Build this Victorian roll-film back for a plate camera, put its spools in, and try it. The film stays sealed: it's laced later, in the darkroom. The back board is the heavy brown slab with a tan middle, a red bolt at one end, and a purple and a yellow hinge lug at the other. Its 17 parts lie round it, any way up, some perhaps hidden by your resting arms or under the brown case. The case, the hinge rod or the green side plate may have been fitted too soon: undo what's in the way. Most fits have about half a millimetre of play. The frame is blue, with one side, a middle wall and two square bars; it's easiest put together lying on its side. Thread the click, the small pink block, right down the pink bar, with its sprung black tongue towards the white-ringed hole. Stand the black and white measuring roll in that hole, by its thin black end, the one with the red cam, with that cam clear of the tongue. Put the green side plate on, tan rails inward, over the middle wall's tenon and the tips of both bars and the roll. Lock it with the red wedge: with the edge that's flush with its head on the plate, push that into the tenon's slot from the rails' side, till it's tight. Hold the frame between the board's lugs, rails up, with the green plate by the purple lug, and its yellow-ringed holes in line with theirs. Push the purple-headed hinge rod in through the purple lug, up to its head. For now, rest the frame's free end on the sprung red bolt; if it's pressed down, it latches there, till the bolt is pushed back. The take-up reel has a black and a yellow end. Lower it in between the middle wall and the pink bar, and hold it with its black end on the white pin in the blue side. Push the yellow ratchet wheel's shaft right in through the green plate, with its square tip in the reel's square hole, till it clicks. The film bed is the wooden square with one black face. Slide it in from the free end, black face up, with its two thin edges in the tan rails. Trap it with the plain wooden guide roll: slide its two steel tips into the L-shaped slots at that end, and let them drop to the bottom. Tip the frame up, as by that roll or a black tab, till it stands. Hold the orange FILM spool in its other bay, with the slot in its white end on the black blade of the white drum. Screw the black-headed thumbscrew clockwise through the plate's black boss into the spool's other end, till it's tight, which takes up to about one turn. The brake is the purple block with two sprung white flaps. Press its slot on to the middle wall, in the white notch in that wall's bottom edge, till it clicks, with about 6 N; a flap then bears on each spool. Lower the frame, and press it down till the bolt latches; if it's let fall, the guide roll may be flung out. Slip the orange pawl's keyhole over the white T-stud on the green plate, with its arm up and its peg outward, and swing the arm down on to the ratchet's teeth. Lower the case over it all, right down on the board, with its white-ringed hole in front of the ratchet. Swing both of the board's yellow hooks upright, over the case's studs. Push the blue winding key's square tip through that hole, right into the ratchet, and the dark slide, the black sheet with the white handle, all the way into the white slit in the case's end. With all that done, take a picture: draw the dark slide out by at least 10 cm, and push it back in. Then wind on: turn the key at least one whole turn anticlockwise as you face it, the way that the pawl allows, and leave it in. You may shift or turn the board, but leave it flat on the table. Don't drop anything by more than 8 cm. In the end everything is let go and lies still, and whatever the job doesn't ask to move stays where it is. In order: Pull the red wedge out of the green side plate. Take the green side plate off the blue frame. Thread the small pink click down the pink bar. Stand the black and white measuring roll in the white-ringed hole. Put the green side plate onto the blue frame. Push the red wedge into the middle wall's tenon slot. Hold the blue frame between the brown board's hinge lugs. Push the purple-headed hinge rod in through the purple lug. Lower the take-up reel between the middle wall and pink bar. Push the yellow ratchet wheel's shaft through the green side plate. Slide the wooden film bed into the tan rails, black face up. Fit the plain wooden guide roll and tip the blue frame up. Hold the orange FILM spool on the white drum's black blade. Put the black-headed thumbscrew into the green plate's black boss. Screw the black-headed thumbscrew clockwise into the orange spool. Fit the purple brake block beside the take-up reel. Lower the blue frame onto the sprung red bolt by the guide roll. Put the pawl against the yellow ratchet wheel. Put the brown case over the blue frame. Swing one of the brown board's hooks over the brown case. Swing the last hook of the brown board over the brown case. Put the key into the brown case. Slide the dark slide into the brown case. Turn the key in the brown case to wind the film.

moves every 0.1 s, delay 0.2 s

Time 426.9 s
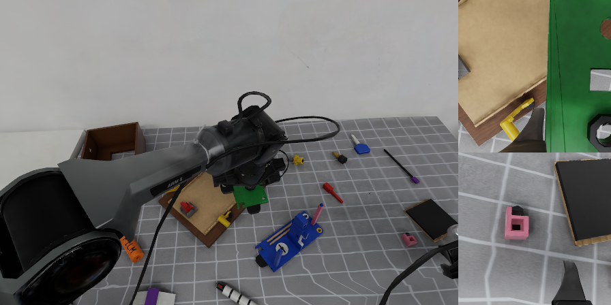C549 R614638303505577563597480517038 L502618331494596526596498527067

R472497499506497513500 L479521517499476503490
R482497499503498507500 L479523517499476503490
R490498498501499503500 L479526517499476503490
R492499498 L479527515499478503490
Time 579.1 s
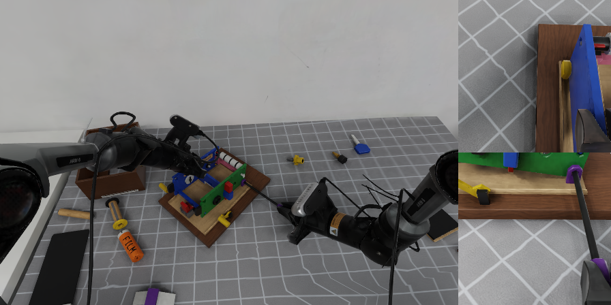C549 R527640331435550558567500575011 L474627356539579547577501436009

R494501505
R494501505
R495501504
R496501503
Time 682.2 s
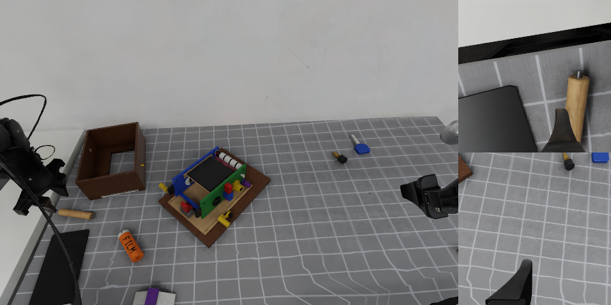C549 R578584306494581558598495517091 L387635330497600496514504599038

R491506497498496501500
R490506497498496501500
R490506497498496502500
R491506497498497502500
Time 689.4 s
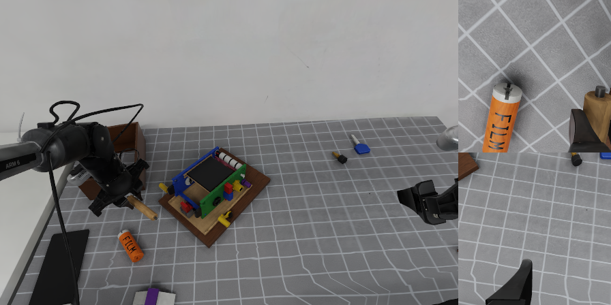C549 R576586305492582557598496519091 L438630327505600506559492580017

L540487499504509497490
L535488499504508497490
L529488503504506497490
L525488506504504497490
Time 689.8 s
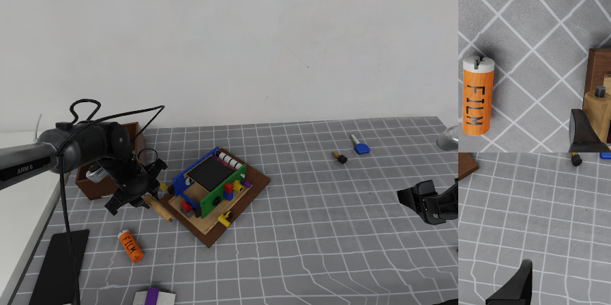C549 R576586305492582557598496519091 L449628326507599507567490574017

L523489507504503497490
L520491506503503498490
L516493505502502498490
L513494506
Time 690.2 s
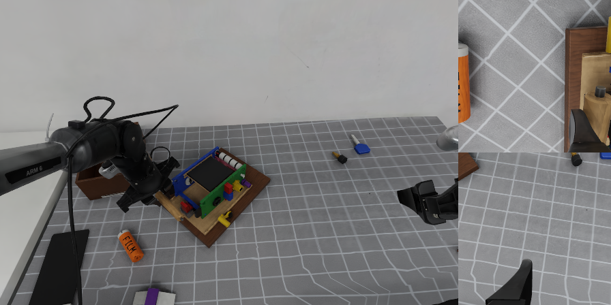C549 R576586305492582557598496519091 L455626327509599509570487570017

L511496507
L511497507
L512497507
L511497506
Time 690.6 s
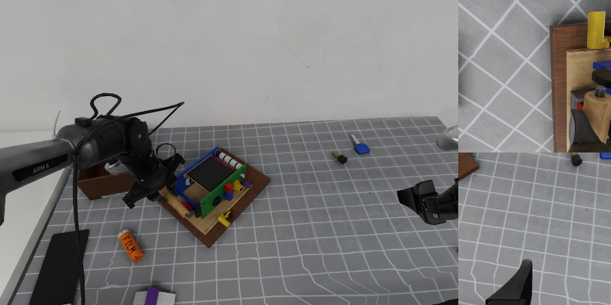C549 R576586305492582557598496519091 L458625329509599511571486569017

L509497504
L507497501
L506497500
L505497500
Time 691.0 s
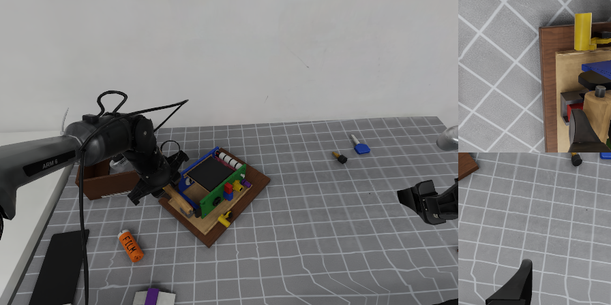C549 R576586305492582557598496519091 L459626331510599511571485569017

L504497500
L503498500
L502499500
hold
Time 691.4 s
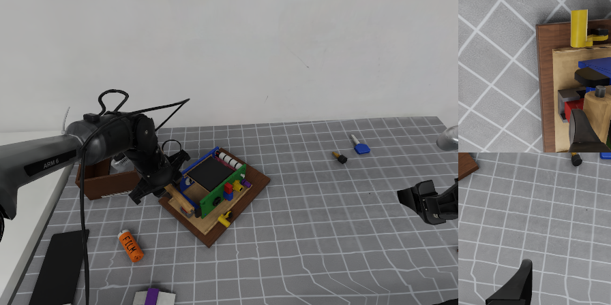C549 R576586305492582557598496519091 L460625331510599511571485569017

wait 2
L501500501
L502500502
L504500503
L504501504
L504501503
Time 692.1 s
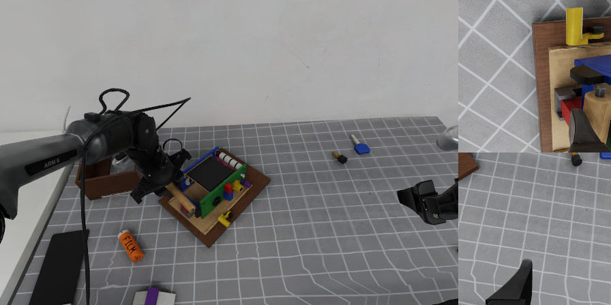C549 R576586305492582557598496519091 L461625331511599512571484569017

L503501503500499501490
L501501503
L498501503
L496501503
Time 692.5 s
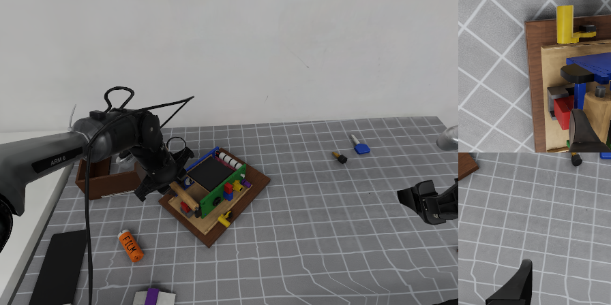C549 R576586305492582557598496519091 L463625332511599512571484569017

L495501502
L496502502501498501490
L498502503501495501490
L498502503501493501490
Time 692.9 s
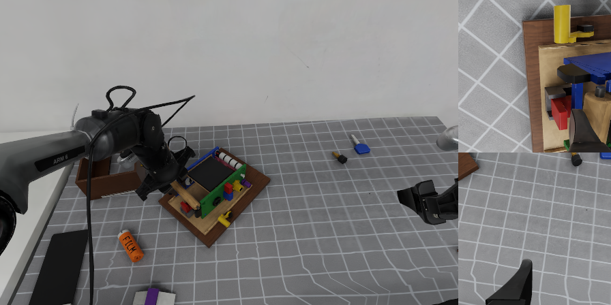C549 R576586305492582557598496519091 L463625333511599511570484569017

L499502503501492502490
L501502504501495501490
L502501506501496500490
L503500507
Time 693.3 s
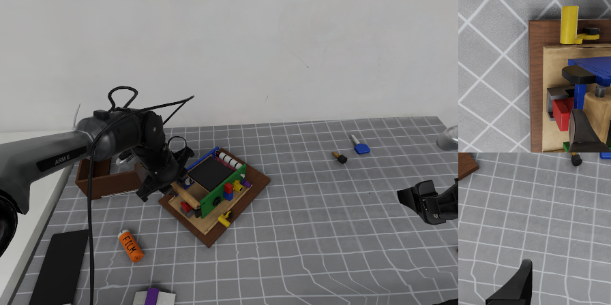C549 R576586305492582557598496519091 L463625332509599511566486574017

L504500508
L505500509
L506500510503498499490
L500500500500500500490
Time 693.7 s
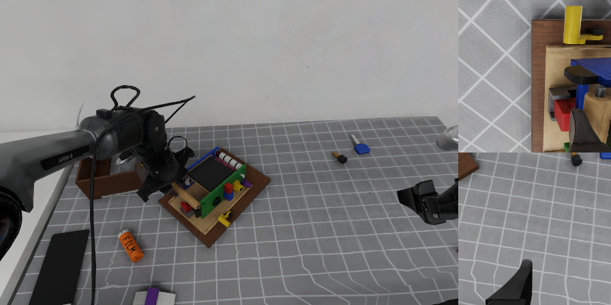C549 R576586305492582557598496519091 L463625332508599510566488574017

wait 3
L498500500502499499490
L495500499504498499490
L494500499504498499490
L494498498503503499490
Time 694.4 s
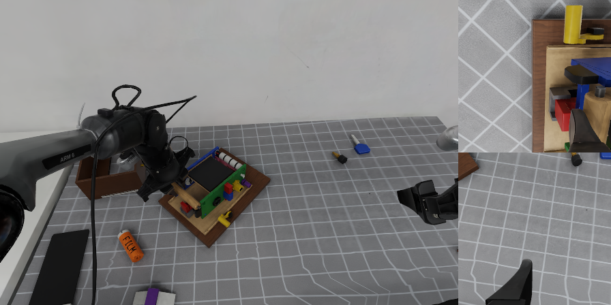C549 R576586305492582557598496519091 L463625332507599510566488574017

L494498495501508499490
L495498496501508499490
L495499498501505500490
L496499499
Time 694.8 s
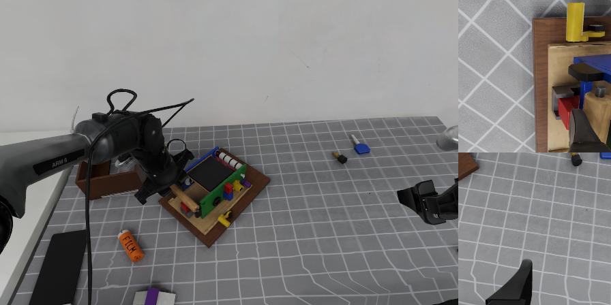C549 R576586305492582557598496519091 L462625331509599511569486571017

L496499500
L496499500
L496499500
L497499500
L498499501
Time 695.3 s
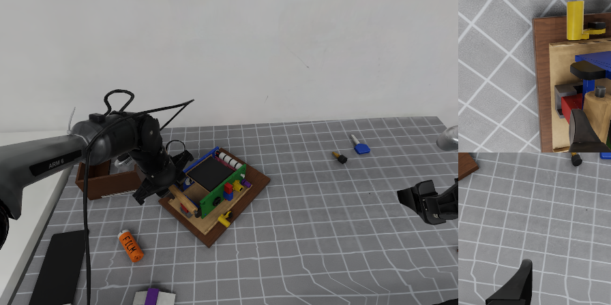C549 R576586305492582557598496519091 L462625330510599511571485569017

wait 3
L498500501
L497500502
L498500501
hold
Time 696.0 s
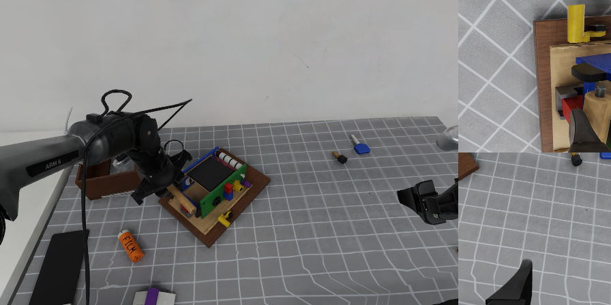C549 R576586305492582557598496519091 L461625331510599512571485569017

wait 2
L502500502
L504500504
L506501505
L507501507
L504502506
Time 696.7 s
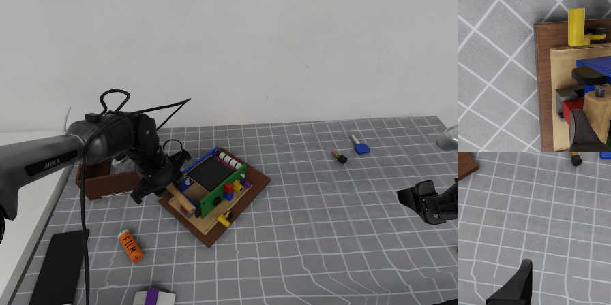C549 R576586305492582557598496519091 L461625331510599512571484569017

L502502504
L501502503
L500502503
L501502504499497500490
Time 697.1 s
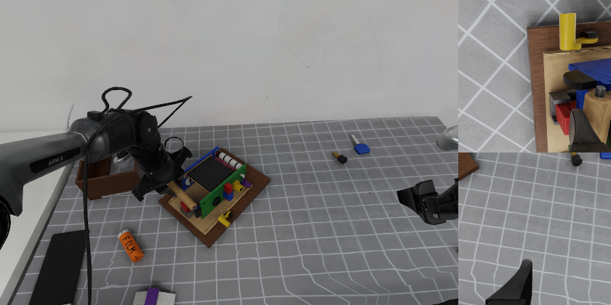C549 R576586305492582557598496519091 L461625333510599512571484569017

L503501504499495500490
L505501504500493501490
L504501504500492501490
L505501505500494501490
L505501506
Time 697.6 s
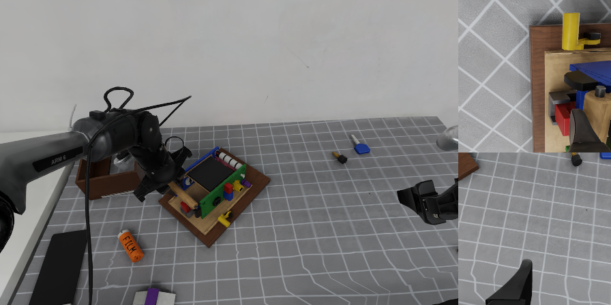C549 R576586305492582557598496519091 L462625333509599512567485573017

L506501507
L506500508
L507501509
L507501509
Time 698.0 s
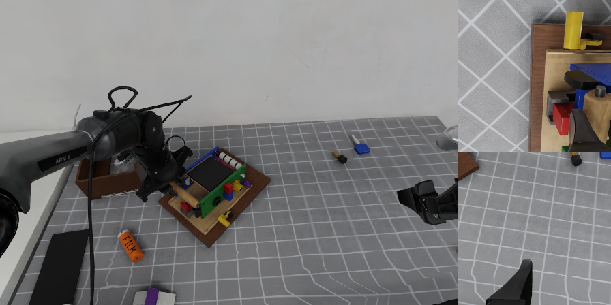C549 R576586305492582557598496519091 L462625333508599511564486576017

L507501509
L506501508
L506501508
L506501508
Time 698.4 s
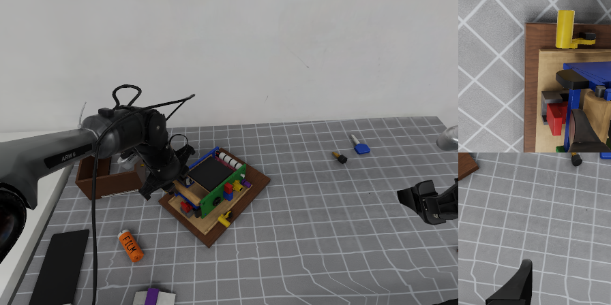C549 R576586305492582557598496519091 L463625334508599512564486575017

L506501508
L506501507
L505500506
L504500505
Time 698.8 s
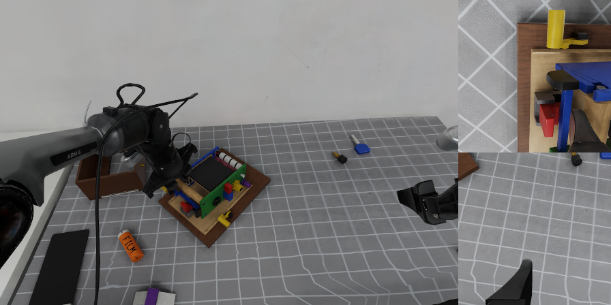C549 R576586305492582557598496519091 L464625336508599512564485575017

L504500505
L503500505
L504500505
L503500505
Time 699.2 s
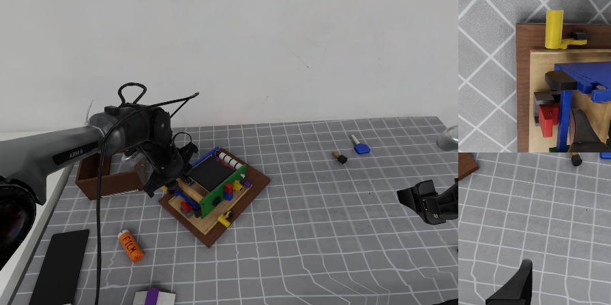C549 R576586305492582557598496519091 L465626336508599512565486575017

L503500504
L500500500500500500490
hold
hold
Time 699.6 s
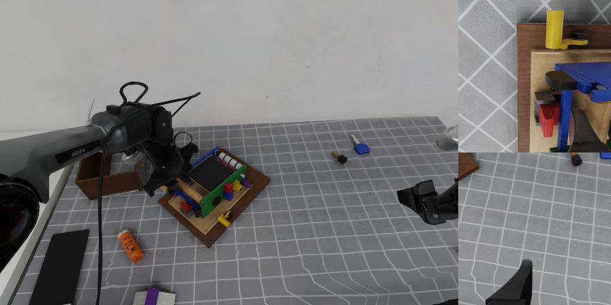C549 R576586305492582557598496519091 L465626336507599511565487575017

hold
L500501500501500499490
L499502500
L499503500
L499503500
L498504500
L498504500
L498505500
L498505500
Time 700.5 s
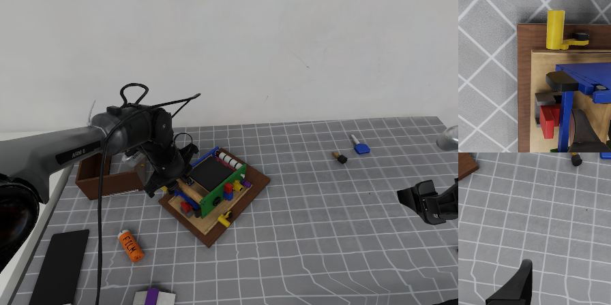C549 R576586305492582557598496519091 L465626336507599511565487575017

L498504500
L499503500
L499503500
L498503500
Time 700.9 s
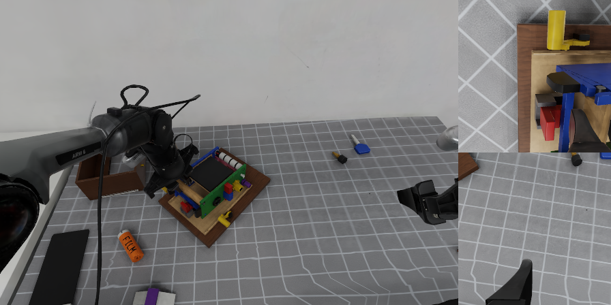C549 R576586305492582557598496519091 L465627336507599512565486575017

L498503500
L500500500
hold
L499500499
L498499499
L498499498
L498499497
L497498497
L498498497
L498498497
L498498496
L502488500503500497490
L506477504506500495490
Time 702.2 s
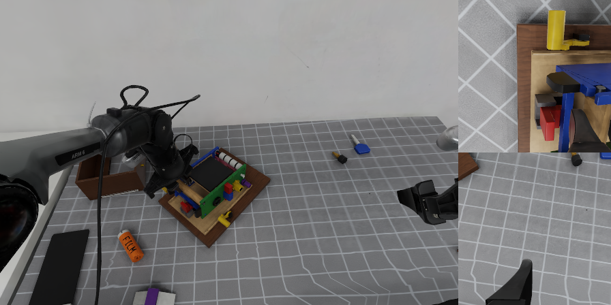C549 R576586305492582557598496519091 L465627336507599512565486575017

L511470509507500493490
L515466513508500493490
L518463518507500494490
L520462521506500495490
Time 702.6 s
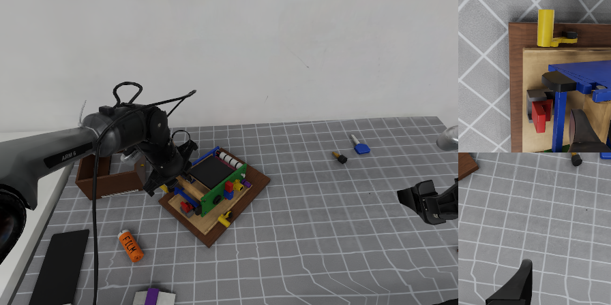C549 R576586305492582557598496519091 L466623337511598516564481575017

L523464523507500494490
L523470523507499493490
L523477522506499493490
L523481522506500493490
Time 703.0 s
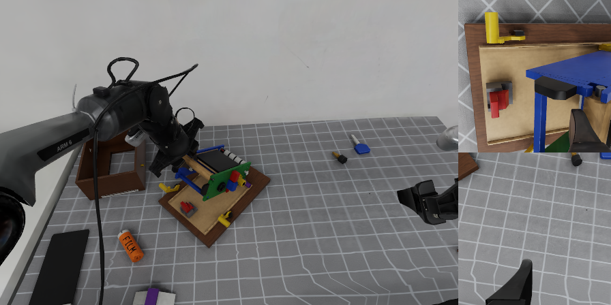C549 R576586305492582557598496519091 L472612344517596524563471572017

L524484523505500494490
L525486525504500496490
L526489525504500496490
L525493524504500496490
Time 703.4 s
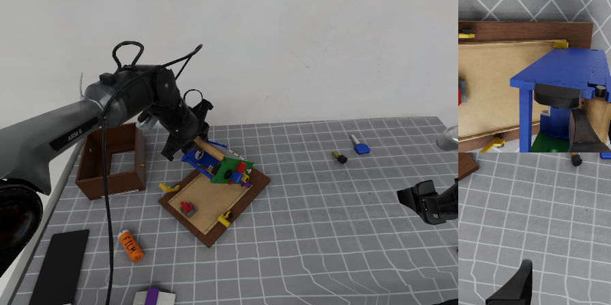C549 R576586305492582557598496519091 L478607351523592530560462570017

L523497523505501495490
L523499523507501493490
L517501515505501494490
L514502513505501495490
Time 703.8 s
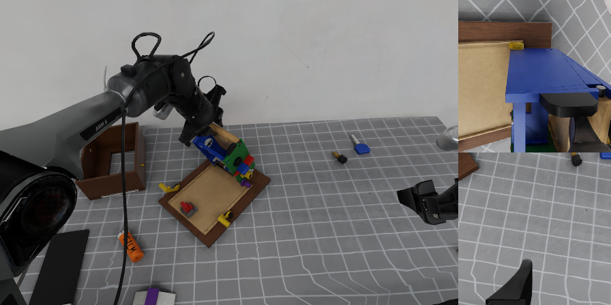C549 R576586305492582557598496519091 L487604362529588538557453567017

L513503511504501496490
L513503511504501497490
L511503509503502498490
L507502504
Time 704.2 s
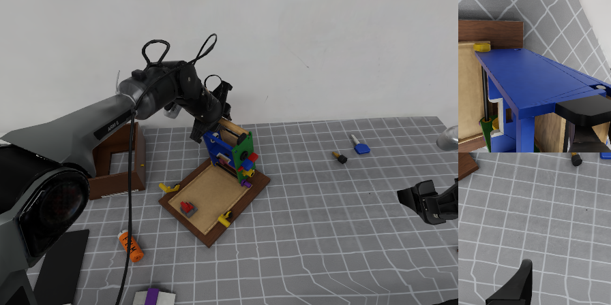C549 R576586305492582557598496519091 L492605367534583544553444564017

L506502503
L505502503
L506502503500501500490
L506502503
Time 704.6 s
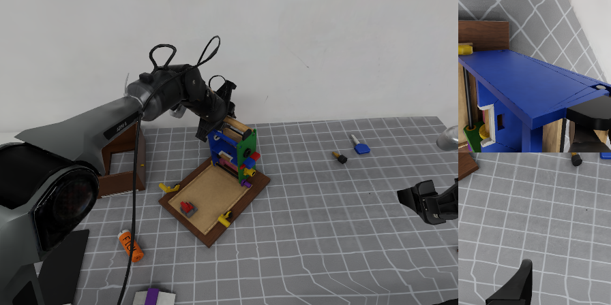C549 R576586305492582557598496519091 L495606370536581546552441562017

L506502503
L505502502
L503501499
L501501498
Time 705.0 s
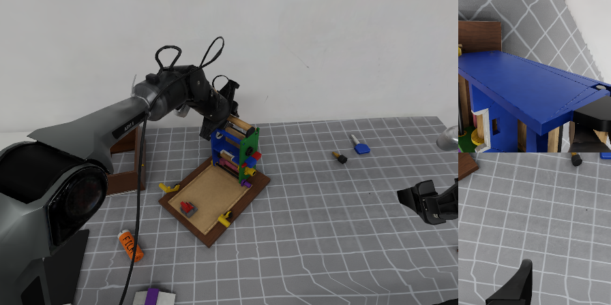C549 R576586305492582557598496519091 L496607372537580547551440561017

L500501498
L500501498
L500501497
L500501497
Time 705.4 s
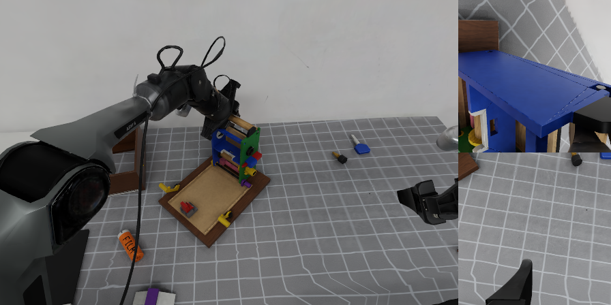C549 R576586305492582557598496519091 L497607373537580547551440561017

L500501498
L500501498
L500501498
L500502498
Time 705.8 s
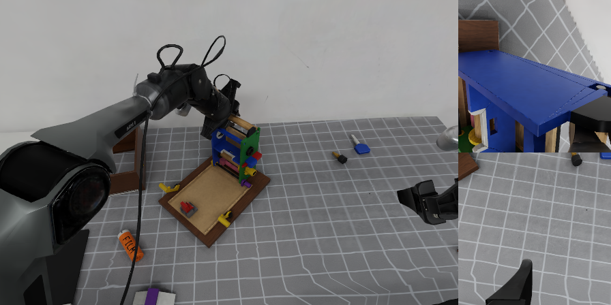C549 R576586305492582557598496519091 L497607373537580547552440561017

L500501498
L500501498
L500501498
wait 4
L500501499500501500520
L500501499500501500520
L500501500500501500515
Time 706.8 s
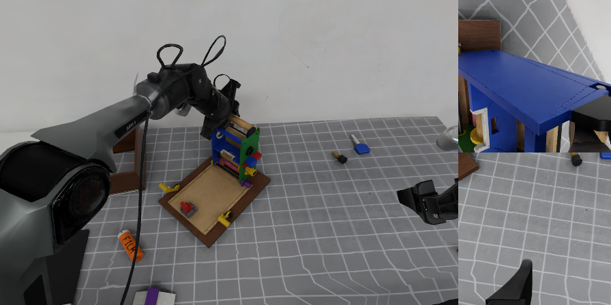C549 R576586305492582557598496519091 L497607372537581546552441562020

L501500500
hold
hold
hold
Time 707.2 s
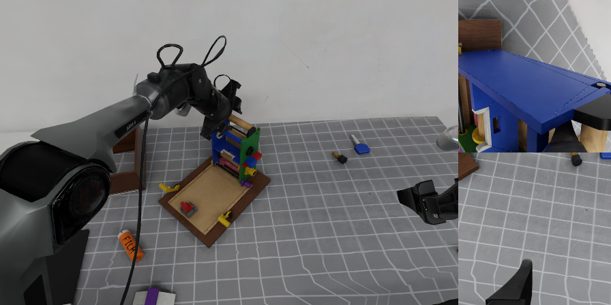C549 R576586305492582557598496519091 L497607372537581546553441561036

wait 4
R499508512499499500460 L496494497
R498516525499497500460 L492487494
R498514522499497500466 L493488494
R500518525498497500485 L489484490499499501512
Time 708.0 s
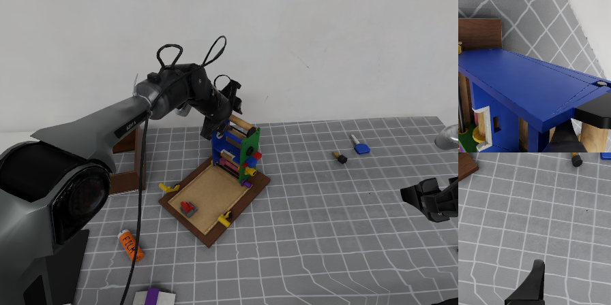C549 R576587307492582556598496520066 L497607372537581546553441561036

R502522528496497499495 L484482486499499501512
R503525533496496499500 L480480482498499502505
R503527535496496499500 L473481478497499504500
R504525537497496498500 L468484474496500506500
